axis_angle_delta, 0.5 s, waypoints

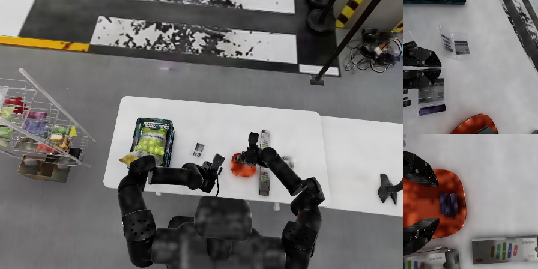R 448 -170 51, 11 0 -99, -16 -99 -2, 60. L 411 40 78, 57 3 -82, -33 -91 -26, 2. Camera 36 59 1457, 37 2 -93, 8 -100 1

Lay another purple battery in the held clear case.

right position: 0.2 -0.3 -3.6; rotation: -0.62 -0.18 0.76 2.2; gripper: 6.0
left position: 0.0 0.0 0.0; rotation: -0.53 -0.72 0.45 0.1; gripper: 0.0
